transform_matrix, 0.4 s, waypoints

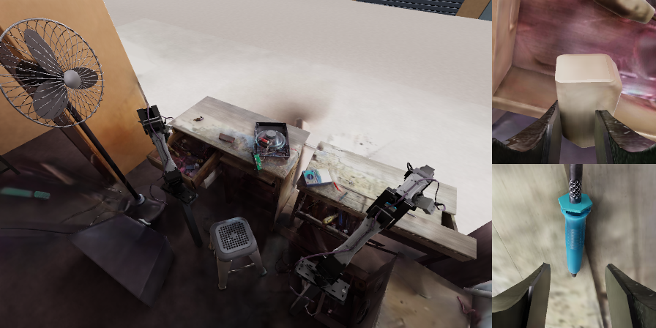R 522 -577 64, 24 -22 -94, -95 16 -28, 43. L 199 748 -9, 29 15 -95, 27 -96 -7, 23. Camera -389 -285 982, 57 37 -74, 54 -84 0
right matrix: -0.218 -0.946 0.239 0.522 -0.961 0.165 -0.223 -0.577 0.171 -0.279 -0.945 0.064; gripper: 0.043
left matrix: 0.918 0.270 0.289 0.199 0.235 -0.960 0.150 0.748 0.318 -0.070 -0.946 -0.009; gripper: 0.023

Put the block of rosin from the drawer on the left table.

right matrix: -0.217 -0.945 0.244 0.522 -0.961 0.163 -0.224 -0.576 0.172 -0.283 -0.944 0.067; gripper: 0.042
left matrix: 0.913 0.273 0.303 0.220 0.230 -0.958 0.169 0.737 0.337 -0.085 -0.938 0.060; gripper: 0.000
